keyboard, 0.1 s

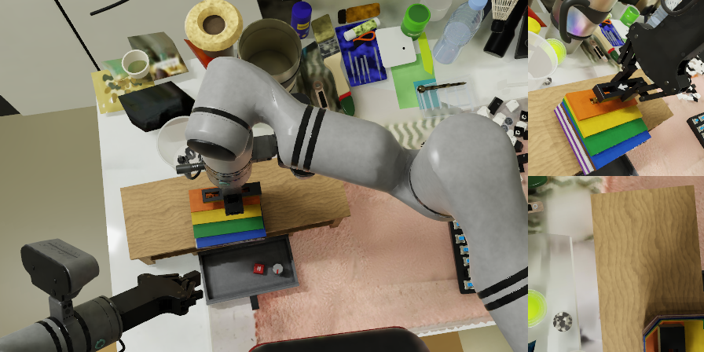R -47 819 206, -3 100 3, 15 3 -99, 19. L -95 794 78, 65 64 40, 76 -54 -37, 0. Camera 989, 0 96 27, 100 0 0

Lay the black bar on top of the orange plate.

R> d1 f1 x19
